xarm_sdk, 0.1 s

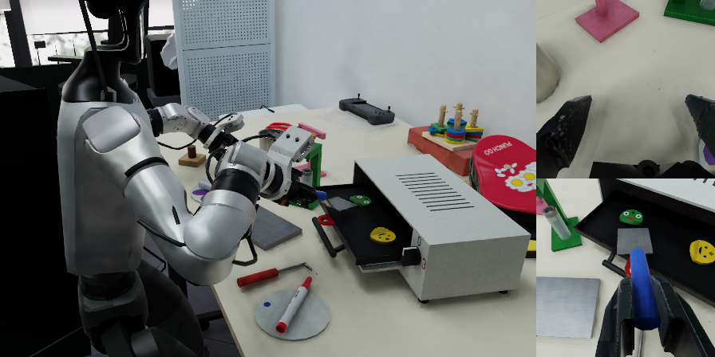R 300 -88 129, 76 35 -54, 42 -91 0, 15. L 305 293 32, 69 -43 -58, -53 -84 -1, 83. Camera -17 -776 510, 30 85 -42, 94 -33 0
right.set_servo_cartesian([300.0, -87.9, 128.9, -179.7, -57.1, 24.3])
right.set_gripper_position(154)
left.set_servo_cartesian([305.3, 292.5, 31.9, -179.5, -54.2, -32.7])
left.set_gripper_position(850)

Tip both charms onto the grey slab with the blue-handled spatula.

right.set_servo_cartesian([302.0, -87.5, 131.9, -180.2, -57.4, 24.8])
right.set_gripper_position(0)
left.set_servo_cartesian([305.3, 292.5, 32.0, -179.5, -54.2, -32.8])
